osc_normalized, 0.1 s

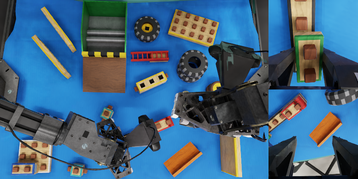R -97 -144 219, -1 0 -100, -24 -97 1, 45. L -167 47 31, -1 -7 -100, -92 -39 4, 29. Camera -134 11 681, 21 -2 -98, 1 -100 2

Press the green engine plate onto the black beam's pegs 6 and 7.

[0.000, 0.000, 0.000, 0.000, 0.000, 0.000, -0.51, -0.001, -0.007, 0.034, -0.005, 0.002, 0.002, 0.44]
